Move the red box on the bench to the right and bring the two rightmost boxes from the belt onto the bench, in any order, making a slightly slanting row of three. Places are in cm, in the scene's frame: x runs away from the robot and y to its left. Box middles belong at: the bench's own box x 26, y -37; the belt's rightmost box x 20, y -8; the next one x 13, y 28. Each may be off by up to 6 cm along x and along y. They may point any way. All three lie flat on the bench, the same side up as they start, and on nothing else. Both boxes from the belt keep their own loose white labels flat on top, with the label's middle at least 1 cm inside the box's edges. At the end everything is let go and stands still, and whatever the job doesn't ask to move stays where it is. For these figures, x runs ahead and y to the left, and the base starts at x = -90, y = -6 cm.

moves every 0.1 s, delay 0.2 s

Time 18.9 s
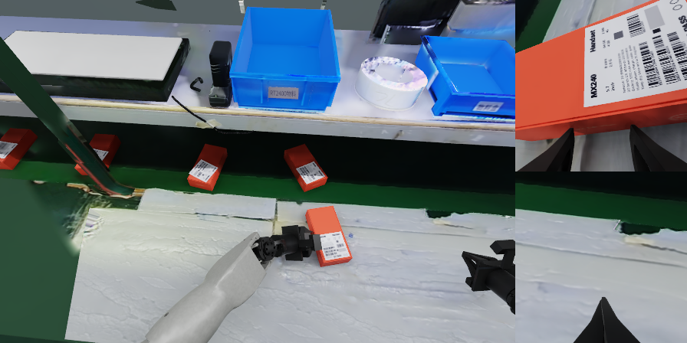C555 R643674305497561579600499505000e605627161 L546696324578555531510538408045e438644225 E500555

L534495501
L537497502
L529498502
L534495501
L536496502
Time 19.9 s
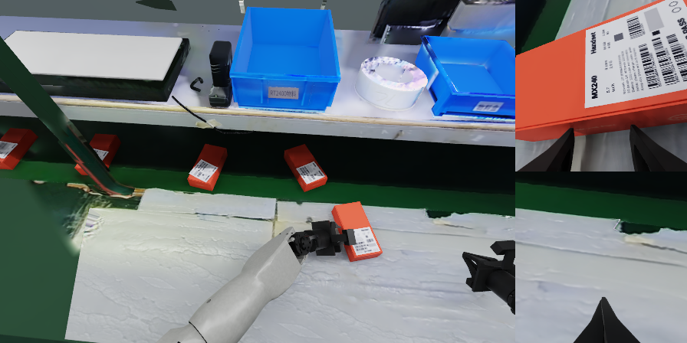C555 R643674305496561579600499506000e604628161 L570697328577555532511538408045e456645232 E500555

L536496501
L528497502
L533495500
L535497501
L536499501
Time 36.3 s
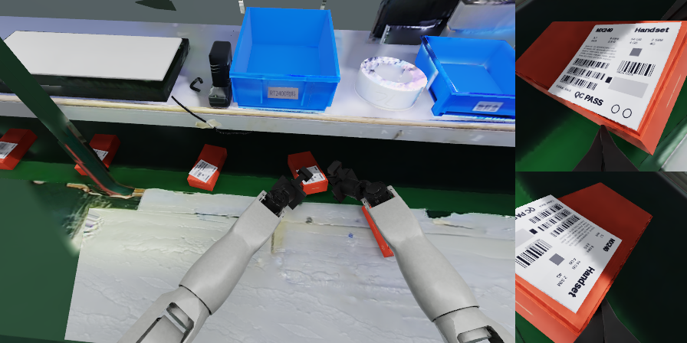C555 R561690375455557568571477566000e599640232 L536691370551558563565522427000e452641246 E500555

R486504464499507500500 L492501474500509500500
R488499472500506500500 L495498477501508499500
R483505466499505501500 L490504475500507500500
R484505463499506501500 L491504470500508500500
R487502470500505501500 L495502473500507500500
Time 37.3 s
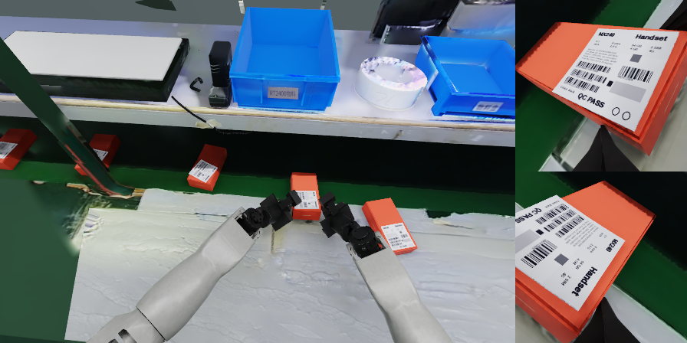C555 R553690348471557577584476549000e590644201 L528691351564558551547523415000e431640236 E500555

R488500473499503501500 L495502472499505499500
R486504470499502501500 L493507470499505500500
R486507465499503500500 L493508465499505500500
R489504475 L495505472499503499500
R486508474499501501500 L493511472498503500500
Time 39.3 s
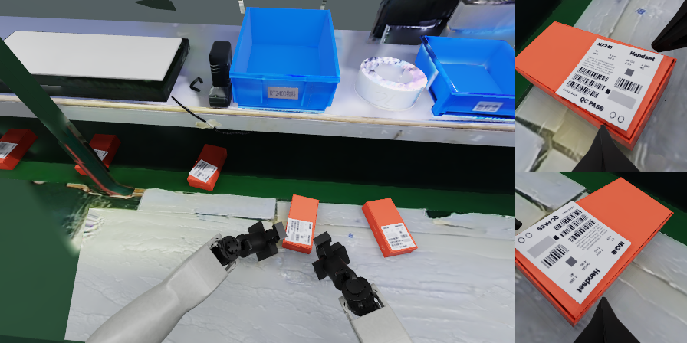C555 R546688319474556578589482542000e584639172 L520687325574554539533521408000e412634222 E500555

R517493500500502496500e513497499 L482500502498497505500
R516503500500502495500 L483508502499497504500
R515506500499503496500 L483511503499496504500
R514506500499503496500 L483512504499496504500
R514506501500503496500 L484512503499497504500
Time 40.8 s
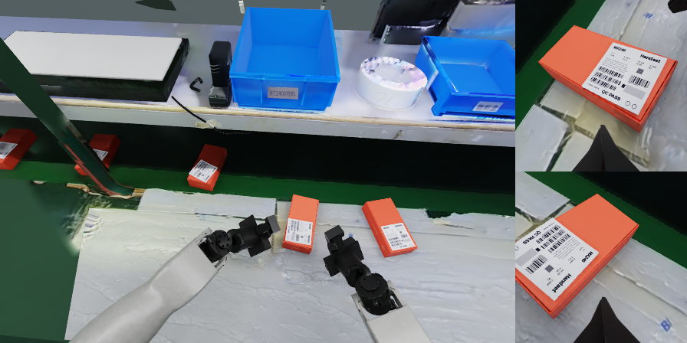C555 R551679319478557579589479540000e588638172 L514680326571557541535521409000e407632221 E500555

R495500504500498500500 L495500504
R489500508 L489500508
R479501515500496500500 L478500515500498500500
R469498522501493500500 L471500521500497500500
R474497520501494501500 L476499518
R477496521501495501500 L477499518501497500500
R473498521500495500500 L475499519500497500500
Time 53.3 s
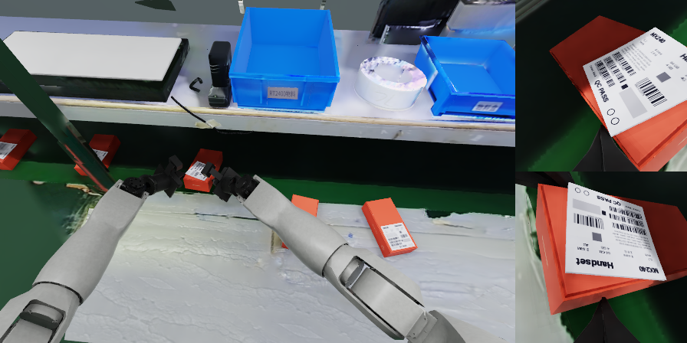C555 R459691374436560549546478586000e559632265 L435689381550557566567523429000e403624242 E500555

R494501470499495500500e515506490 L500506466
R493500470499495499500e515505491 L500505467499500500500
R494498468499495499500 L501504464499500500500
R494496475500496500500 L501500472
R493501469499496500500 L500505466498500500500
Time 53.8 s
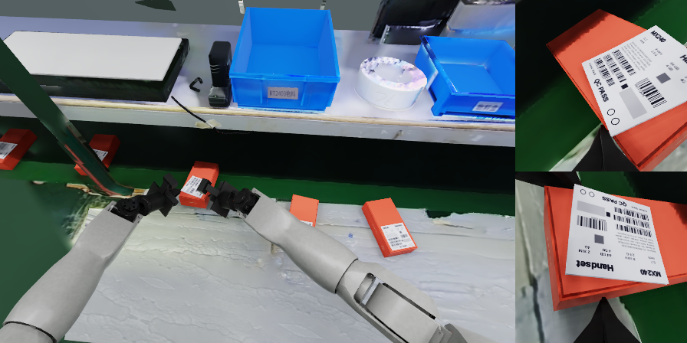C555 R458692361435562544540479589000e566636260 L433690366548557567569523431000e397624228 E500555

R493501465499496500500 L500504463
R494499471499496500500 L501503469
R493502468499496500500 L501505467499501500500e493495473
R493500466499496499500 L500502464e493494469
R494500471499496500500 L502502469
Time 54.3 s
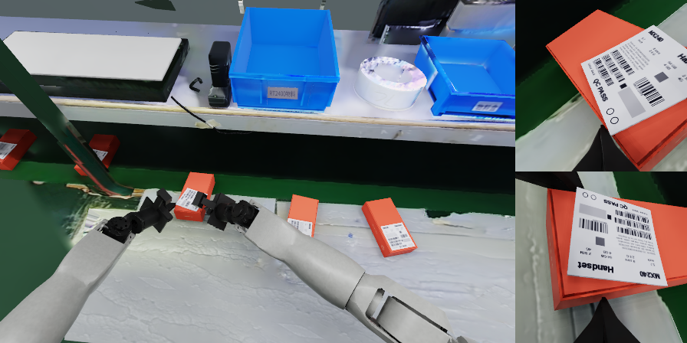C555 R456692348433563540534479592000e571638254 L431690352546557568570523433000e391620214 E500555

R495505471499496500500 L503509469499501499500
R495507473499497500500 L503509472
R494506474499497499500 L502507474
R494506476 L502507477
R495503480500498500500 L503505482
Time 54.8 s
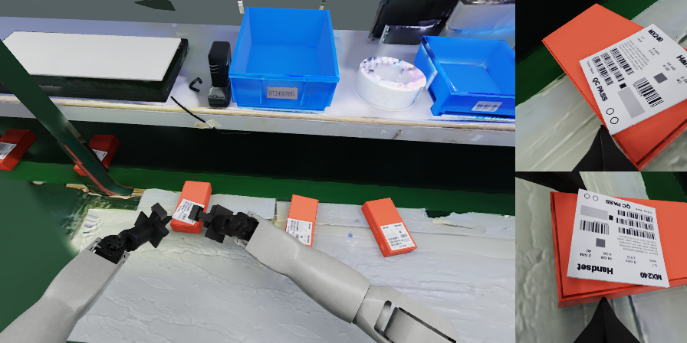C555 R454693336433564536530479593000e574640249 L429692340545557569572523434000e389618204 E500555

R495502484500498501500 L503503485
R496502487 L504503488
R495501488499498501500 L503503490
R496502488 L504503490
R497504490 L503505491
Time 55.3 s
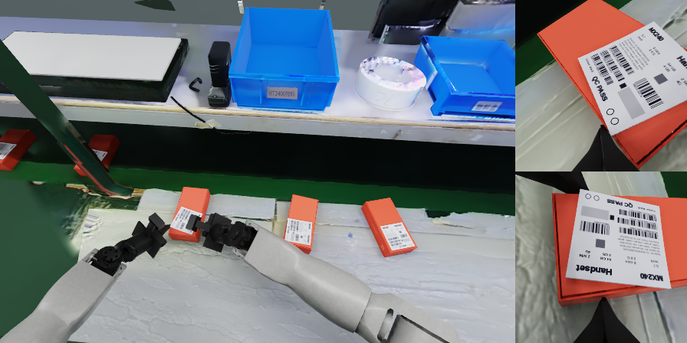C555 R454694332432565535528479594000e575641247 L429693335545557569572523434000e387617200 E500555

R499507491 L502508493
R499508492 L502509494
R499507492 L502508495
R499506493 L503508495
R499506493 L502508495
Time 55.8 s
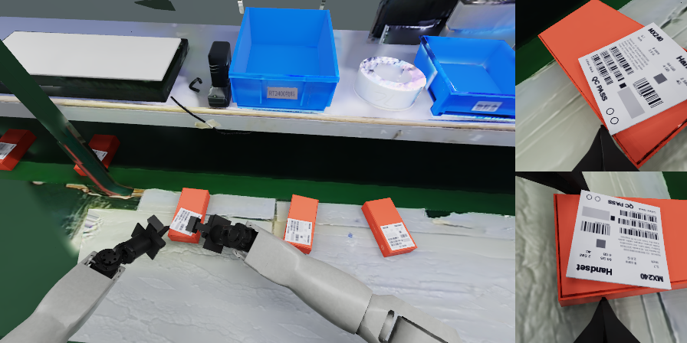C555 R453694331431564535528479594000e576641246 L428693334546555569571524434000e387616199 E500555

R499506493 L503508495
R499506493 L503508494
R499506494 L503508494
R499506494 L502508494
R499506493 L502508494
R499506493 L503508494
R499506493 L502508494
R499506493 L502508494
R499507493 L502508494
R499506493 L503508494
R502506493 L500508495
R505506493 L497507495
R511502492 L491503496
R517497492 L485498497
R522486492499500498514 L478485498498500502514
R526480493499501497506 L472473501499498503506
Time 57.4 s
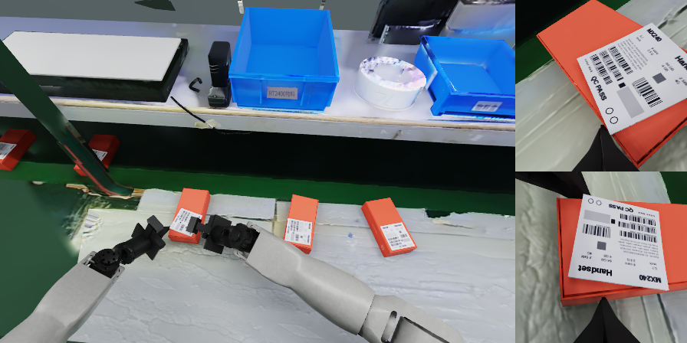C555 R454691329429562534526479594000e579641246 L429693333549555567570521432000e385614199 E500555

R530474489499501497519 L467460497500498504520
R535472486499502496514 L463455492501498505514
R538474475499502495540 L465464484500498505540
R528491481498501496535 L470481482498498504535
R529493477498501496522 L473487482498498504522
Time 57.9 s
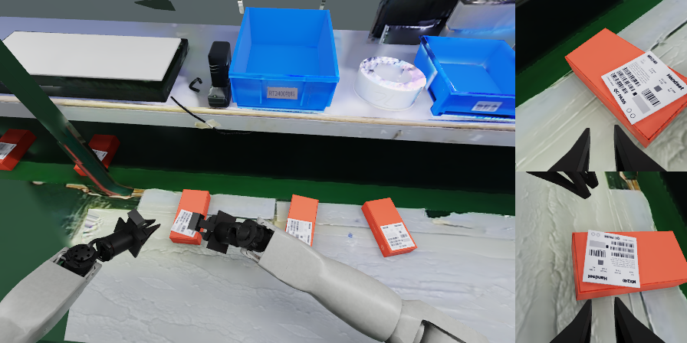C555 R461670322428561534526478594031e589640243 L421674330550554567570521431032e377604194 E500555

R524504487498502495505 L476488484499498504505
R525495481499502497527 L472482481500498504527e489473481
R529495480499502496527 L467476480500498503527e491472476
R527493479499502496526 L471480482500498503526
R523502485498502496513 L476487482499499503513e500487478
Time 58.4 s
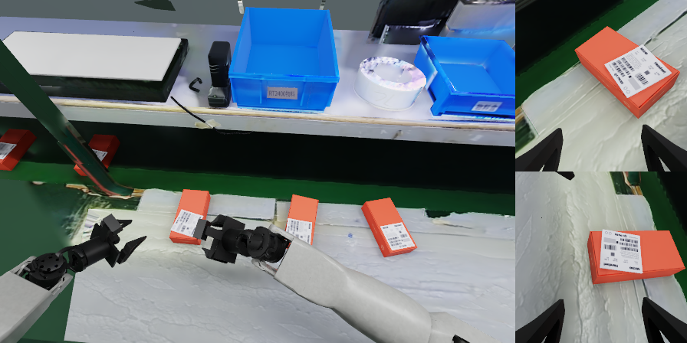C555 R467660312428561533525479595077e597640239 L413665321549555567570521432078e371592186 E500555

R517510495498502496507 L482495489499499503507e501494486
R513513500499502496500 L487501498500497503500
R512514502499502496500 L490504502500497503500
R512514502499502496500 L489500506501498503500
R512514502499502496500 L488499507501498503500
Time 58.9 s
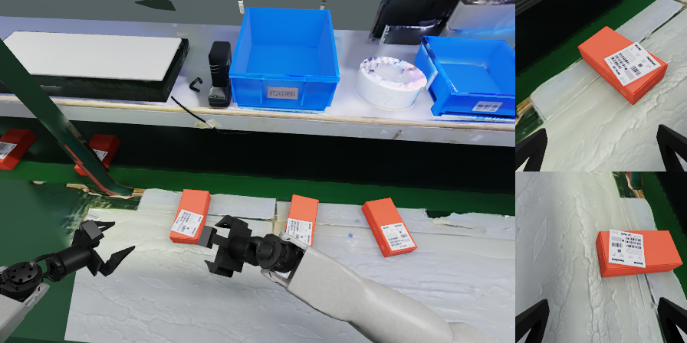C555 R470658308428561532525480595089e602639235 L410662315550556566570519431089e371588180 E500555

R512514502499502496500 L488499507501498504500
R508511501499502497500 L492500504500498503500
R505507500 L494499503
R502503500 L496499502
L498500501
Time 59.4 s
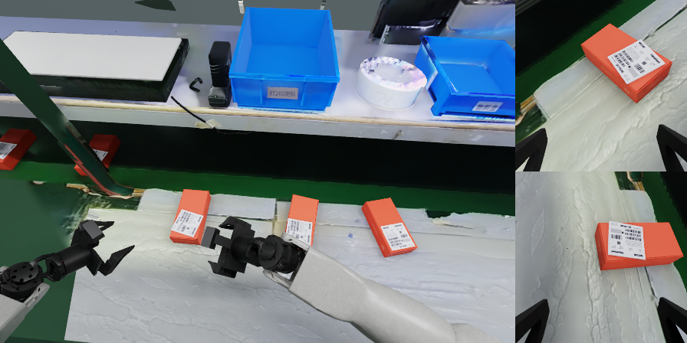C555 R472660308430563533526480594089e603639235 L409662316548557567570521432089e371588180 E500555

hold
hold
hold
hold
hold
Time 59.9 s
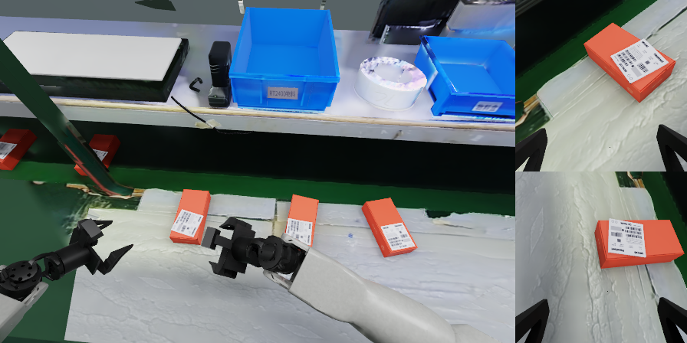C555 R473661308430564533526480594089e603639235 L408662317547557567570521432089e371588180 E500555

hold
hold
hold
hold
hold
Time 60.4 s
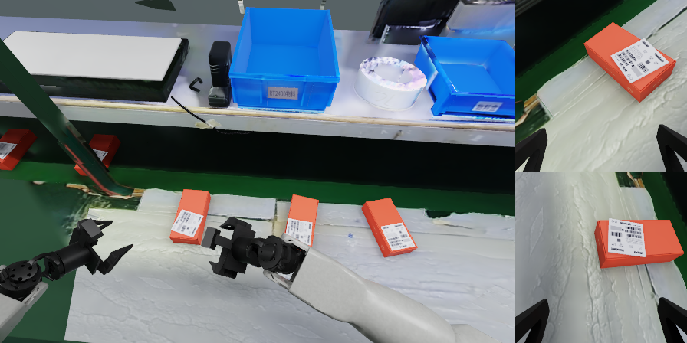C555 R473661308430564533526480594089e603639235 L408662317547557567570521432089e371588180 E500555

hold
hold
hold
hold
hold
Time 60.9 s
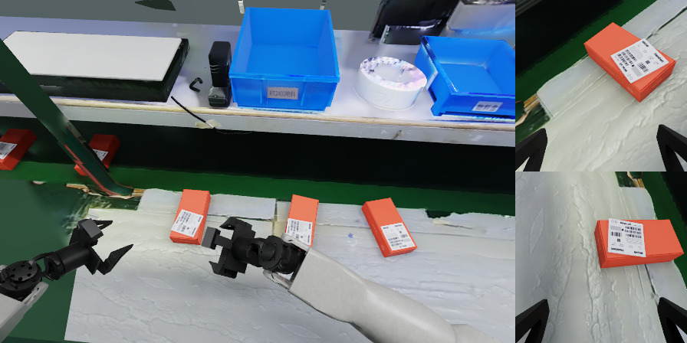C555 R473661308430564533526480594089e603639235 L408662317547557567570521432089e371588180 E500555

done
